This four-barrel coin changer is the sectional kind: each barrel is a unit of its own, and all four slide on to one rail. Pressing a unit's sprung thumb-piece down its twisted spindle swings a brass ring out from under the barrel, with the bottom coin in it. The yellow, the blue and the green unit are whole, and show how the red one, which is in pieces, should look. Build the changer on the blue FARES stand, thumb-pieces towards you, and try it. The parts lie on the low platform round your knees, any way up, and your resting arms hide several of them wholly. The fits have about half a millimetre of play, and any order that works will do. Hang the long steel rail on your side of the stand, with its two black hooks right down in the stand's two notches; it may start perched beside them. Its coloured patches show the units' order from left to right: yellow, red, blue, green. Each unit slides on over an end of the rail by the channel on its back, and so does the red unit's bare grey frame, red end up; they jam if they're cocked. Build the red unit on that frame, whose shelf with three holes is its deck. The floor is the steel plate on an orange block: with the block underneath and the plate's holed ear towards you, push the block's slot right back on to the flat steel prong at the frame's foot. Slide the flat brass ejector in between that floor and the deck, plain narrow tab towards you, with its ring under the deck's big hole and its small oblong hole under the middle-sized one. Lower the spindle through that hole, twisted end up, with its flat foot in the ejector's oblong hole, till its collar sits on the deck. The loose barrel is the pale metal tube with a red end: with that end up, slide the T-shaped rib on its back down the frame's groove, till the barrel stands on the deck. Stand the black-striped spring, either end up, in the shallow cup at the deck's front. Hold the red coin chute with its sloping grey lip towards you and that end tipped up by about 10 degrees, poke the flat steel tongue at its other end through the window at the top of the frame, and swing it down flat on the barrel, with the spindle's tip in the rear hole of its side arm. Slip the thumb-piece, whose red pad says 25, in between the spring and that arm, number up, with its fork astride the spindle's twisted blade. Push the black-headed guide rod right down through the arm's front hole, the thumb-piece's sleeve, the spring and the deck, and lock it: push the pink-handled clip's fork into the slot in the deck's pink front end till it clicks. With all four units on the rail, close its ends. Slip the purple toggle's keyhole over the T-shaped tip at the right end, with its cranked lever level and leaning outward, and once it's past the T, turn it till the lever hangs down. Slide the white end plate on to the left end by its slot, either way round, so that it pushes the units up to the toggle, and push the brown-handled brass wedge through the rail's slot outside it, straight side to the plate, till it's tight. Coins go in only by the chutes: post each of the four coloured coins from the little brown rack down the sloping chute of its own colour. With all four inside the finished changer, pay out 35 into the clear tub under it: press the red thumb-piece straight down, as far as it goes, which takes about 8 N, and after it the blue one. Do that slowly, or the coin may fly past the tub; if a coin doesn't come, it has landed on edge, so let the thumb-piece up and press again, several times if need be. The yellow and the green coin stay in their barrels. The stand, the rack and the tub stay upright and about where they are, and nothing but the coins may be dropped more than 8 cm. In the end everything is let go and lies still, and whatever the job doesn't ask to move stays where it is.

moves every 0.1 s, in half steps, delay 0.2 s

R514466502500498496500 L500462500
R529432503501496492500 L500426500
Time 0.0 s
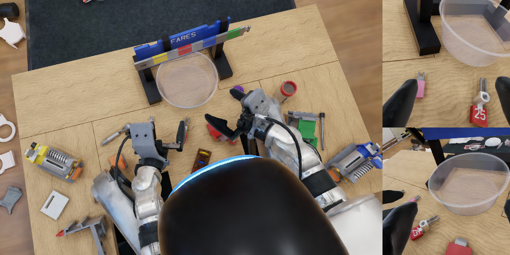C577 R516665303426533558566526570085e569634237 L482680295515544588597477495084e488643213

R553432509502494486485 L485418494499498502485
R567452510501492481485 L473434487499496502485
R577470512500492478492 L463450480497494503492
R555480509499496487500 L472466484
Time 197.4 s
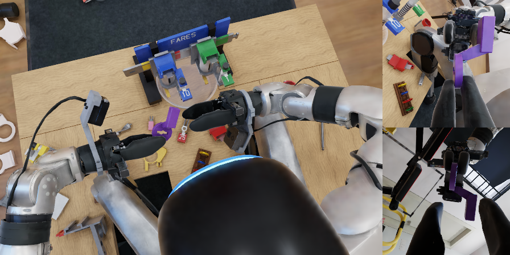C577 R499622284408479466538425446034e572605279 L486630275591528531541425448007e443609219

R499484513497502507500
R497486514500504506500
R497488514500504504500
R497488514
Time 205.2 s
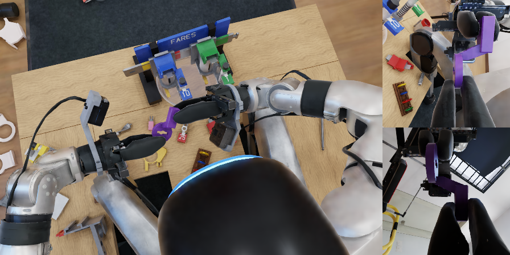C577 R492617283409472469541424449011e568606281 L486629275591528531541425448007e443609219

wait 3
L500502500502500501516
L500502500502500501516
L500500500500500500512
hold
hold
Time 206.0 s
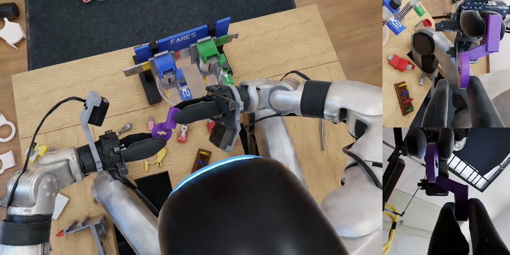C577 R492616283410471469542425450011e569606281 L486630275590528532542425448021e443609219

hold
hold
L489492495
L477490493
L470492490
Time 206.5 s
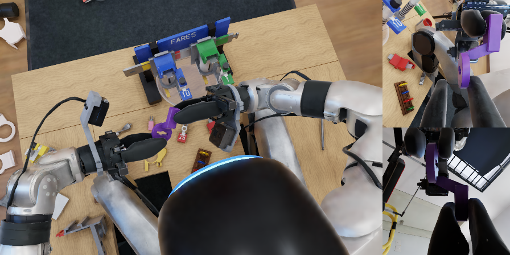C577 R492616283410471469542425449011e569606281 L486630275591528532541425448021e443609219

L479494494
L483496495
L484496496
L482496497
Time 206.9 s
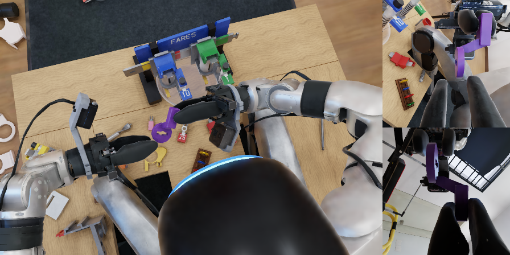C577 R492616283410471469542425449011e569606281 L482628273591527531540425448021e442607217

L483496495
L483496495
L483498495
L488500497
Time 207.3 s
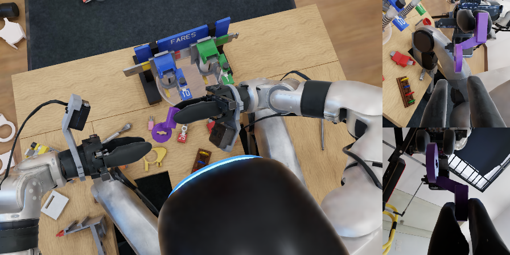C577 R492617283410471469542425449011e569606281 L479627273591527532541425448021e442606217

L492502499
L496502500
hold
hold
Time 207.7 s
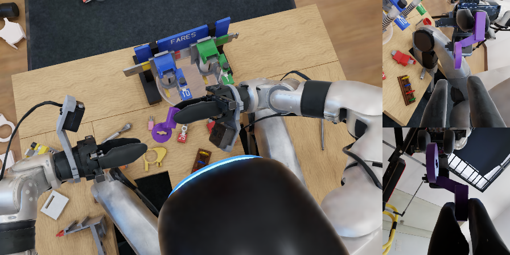C577 R492617283410471469542425449011e569606281 L478627272591527532540425448021e442605217

hold
hold
R498486527498512504490
R494470556496526509490
R494468558495526511490
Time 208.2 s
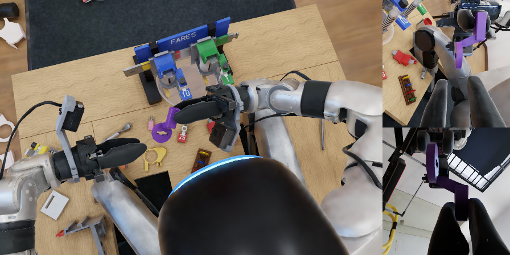C577 R492617284409471470541424449011e569606281 L478627272591527532541425448021e442605217

R499462565496530516490
R502460570494532515490
R503464562495528513490
R507462563495530513490
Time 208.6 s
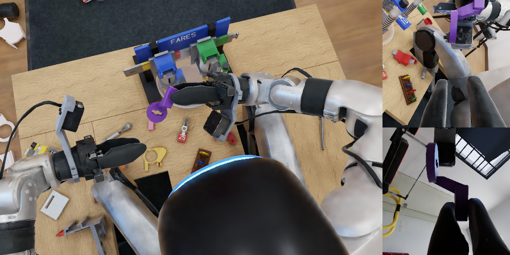C577 R491612294407465487537425445012e569606281 L477627272591528532541425448021e442605217

R510460571494534515490
R510464560494528515490
R515464564494528515490
R519462570494532515490
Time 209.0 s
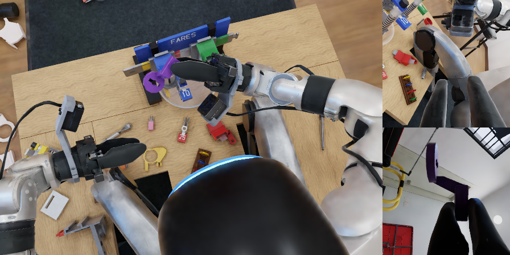C577 R493606306410458506532425442012e569606281 L477627272591528532541425448021e442605217

R516468561495528513490
R522468563492530514490
R528466570489532515490
R526470558492526514490
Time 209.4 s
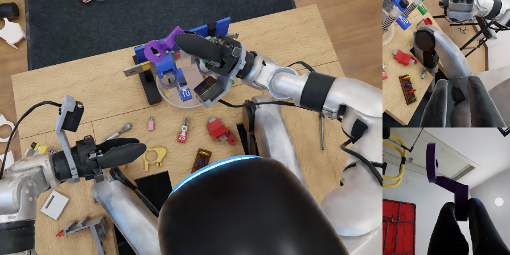C577 R495603315414453520527424441012e568607281 L477627272591528532541425448021e442605217

R530470558492528514490
R536470565489532515490
R532474554493526512490
R537476556490528513490
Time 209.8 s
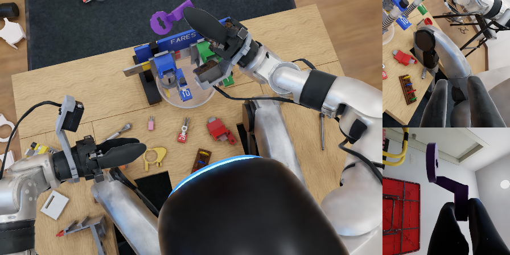C577 R500599326424449540522422442012e568607281 L477627272591528532541425448021e442605217

R544476561488532514490
R538478550490526513490
R542482552489526515490
R550484557485530515490
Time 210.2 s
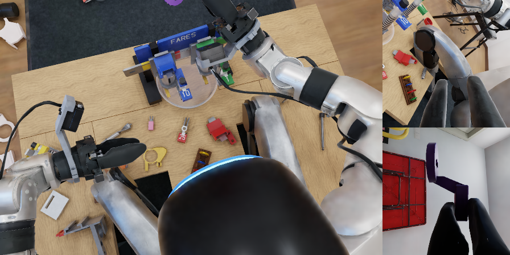C577 R506596335434448555518419445012e568608281 L477627272591528532541425448021e442605217

R542484545488524513490
R546486545488526514490
R554488552485530515490
R545488542488524513490
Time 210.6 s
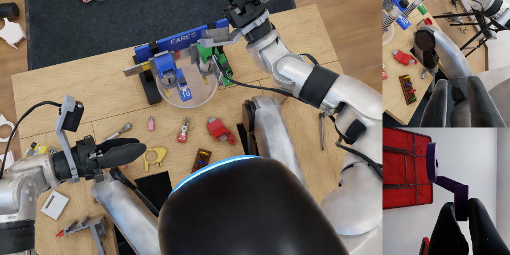C577 R512596342445449566517416449012e567608281 L477627272591528532541425448021e442605217

R549492539488524514490
R555496544484526517490
R570502550479532520490
R575508550476534521490
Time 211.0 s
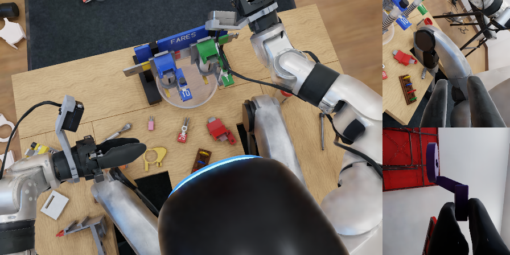C577 R522597351463454581516411457012e567609281 L477627272591528532541425448021e442605217

R573512543476532521490
R572516540474532522490
R571520533474530522490
R570524531474530522490
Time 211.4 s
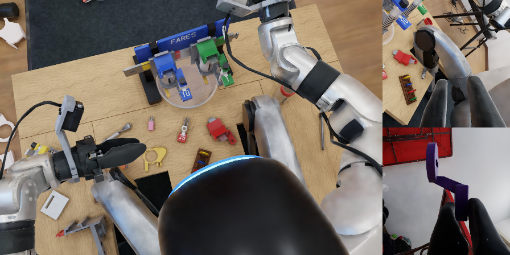C577 R533600358483464592519408467012e566610281 L477627272591528532541425448021e442605217

R566528525473528524490
R564532522471528523490
R559532515473526524490
R556536512471524523490
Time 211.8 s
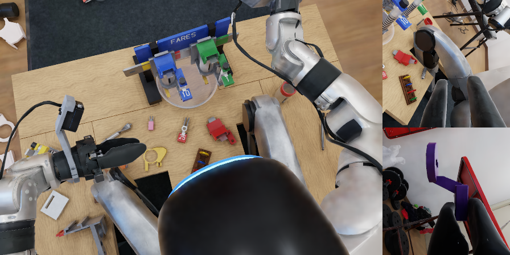C577 R544607362503481598527406481012e565610281 L477627272591528532541425448021e442605217

R549538507472522525490
R546542504470522525490
R539544499470520525490
R536544495470520525490
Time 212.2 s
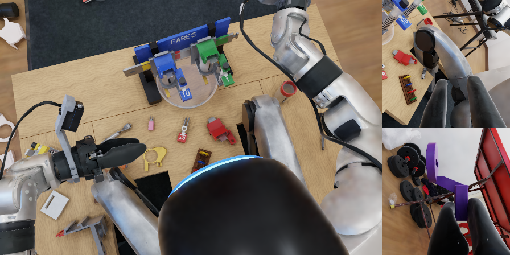C577 R554618363520505598540409496012e564611281 L477627272591528532541425448021e442605217

R530544491472518527490
R524546488470518527490
R518546483470516527490
R514548482470514527490
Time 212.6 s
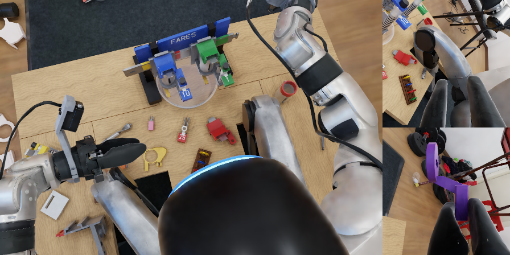C577 R558627362527525593553415507012e563611281 L477627272591528532541425448021e442605217

R506546479471512529490
R501544477471512529490
R492542473471510529490
R488540471471510529490
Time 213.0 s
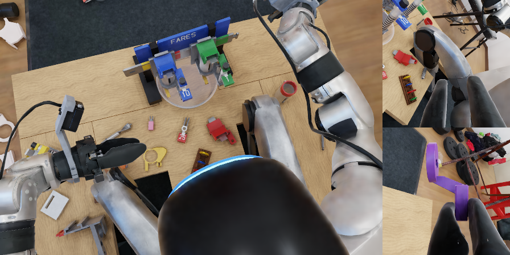C577 R560637357529548583567428518012e562611281 L477627272591528532541425448021e442605217

R484540470470508531490
R481538468470506531490
R473534465472506532490
R468530463472504532490
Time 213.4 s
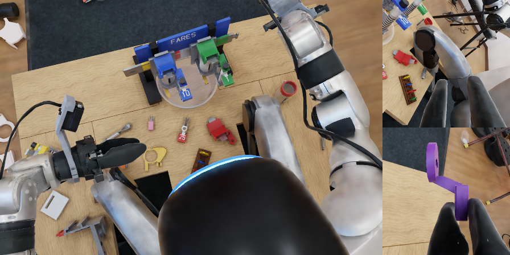C577 R558647350521570568582449527012e561611281 L477627272591528532541425448021e442605217

R461524463471502534490
R459518464471502534490
R456514465474502532490
R459510468478500528490
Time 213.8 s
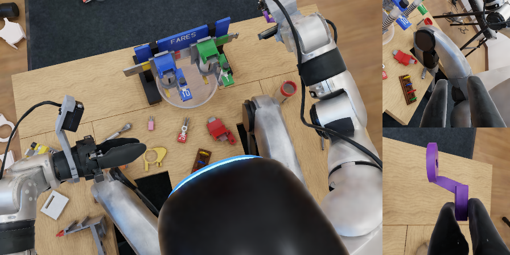C577 R552652343507584553591472532012e560611282 L477627272591528532541425448021e442605217

R468504474484498524490
R479498487492498514490
R480496492494498510490
R481494492494498508490
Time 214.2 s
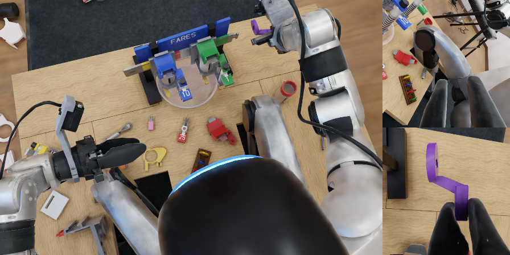C577 R547655338496590544594488533012e559611282 L477627272591528532541425448021e442605217

R480496490494498510490
R482494491494498508490
R481494492496498509490
R481494492496498509490e507490503
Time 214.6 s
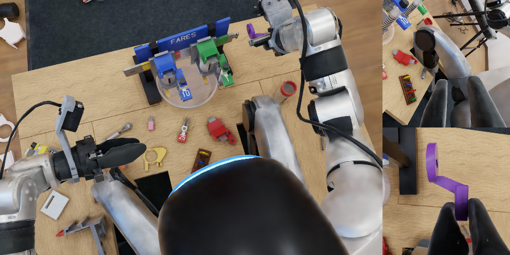C577 R545655336491592539594495533012e559611282 L477627272591528532541425448021e442605217

R481494494496498509490e509488504
R486496497498498506490
R491494501
R498490506
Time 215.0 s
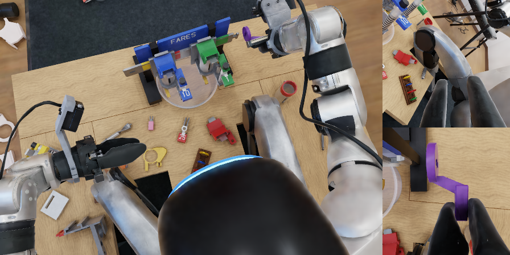C577 R542656334486592536594501533012e560610282 L477627272591528532541425448021e442605217

R500490506
R500490506
R500490506
R500490506
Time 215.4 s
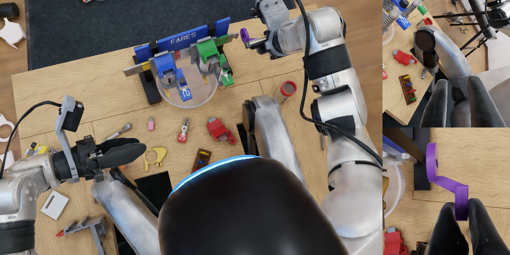C577 R542656334486592536594501533012e560610282 L477627272591528532541425448021e442605217

R500490506
R500490506
R498492506
R498494504
R499496502
R499496502
R499496502
hold
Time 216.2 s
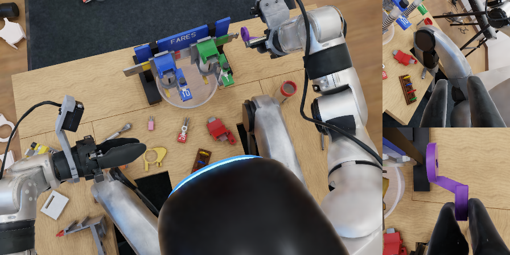C577 R542655335486592537594501534012e560610282 L477627272591528532541425448021e442605217

hold
hold
hold
L503530503500500511540
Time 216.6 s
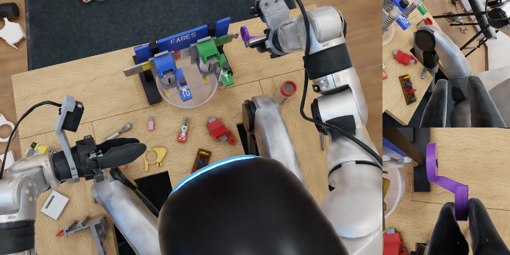C577 R542655335486592537594500534012e560610282 L477627272591528532541425448021e442605217

L506560507499502523540
L508574506499504528540
L509580504498506532531
L509584504501506535518
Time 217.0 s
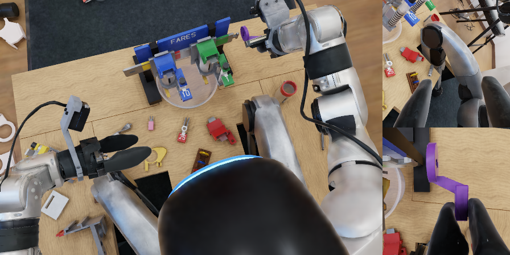C577 R542655335486592537594500534012e560610282 L478634273588537531548429448066e442607218

L509574504501506530507
L509572504505508530500
L511580505505508535500
L509562504506508526500
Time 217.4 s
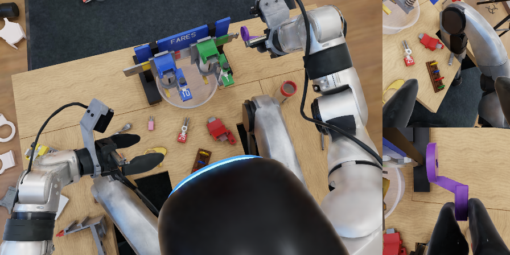C577 R542655335486592537594500534012e560610282 L479647274580552529559440446084e444611220

L513562505509510530500
L514568508512512533500
L521572511517516537500
L523568514522516537500
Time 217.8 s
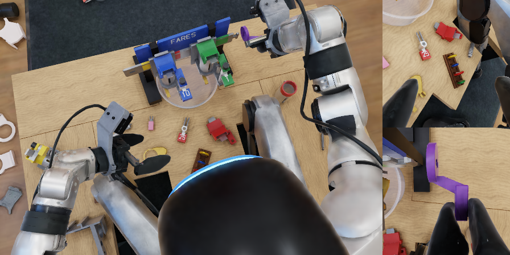C577 R542655335487592537594500534012e560610282 L481659276571565528565454440084e445614222

L528560516525518534500
L532552517528518533500
L537540521531518530500
L541534521532520528500
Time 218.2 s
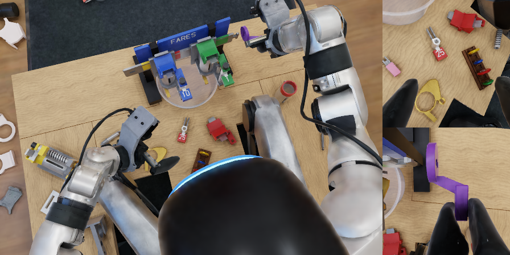C577 R542655335487592537594500534012e560610282 L485669279559574532567477429084e448619224

L547522523535520525500
L551516523537520521500
L557504523540520519500
L561498525541518517500
